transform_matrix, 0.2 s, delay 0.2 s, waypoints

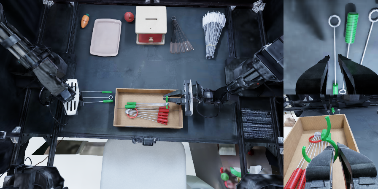R -136 -71 97, 0 100 -9, 100 -1 -2, 3. L -156 313 42, -1 0 -100, 99 10 -1, 13. Camera -312 20 831, 25 2 -97, 4 -100 -1
right matrix: 0.018 1.000 0.004 -0.136 0.085 -0.006 0.996 -0.071 0.996 -0.017 -0.085 0.097; gripper: 0.003
left matrix: -0.102 0.995 -0.007 -0.156 0.995 0.102 -0.002 0.313 -0.001 -0.007 -1.000 0.042; gripper: 0.013

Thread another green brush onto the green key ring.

right matrix: 0.017 1.000 0.014 -0.136 0.078 -0.015 0.997 -0.071 0.997 -0.016 -0.078 0.097; gripper: 0.000
left matrix: -0.099 0.995 0.000 -0.155 0.995 0.099 0.005 0.316 0.005 0.000 -1.000 0.039; gripper: 0.015
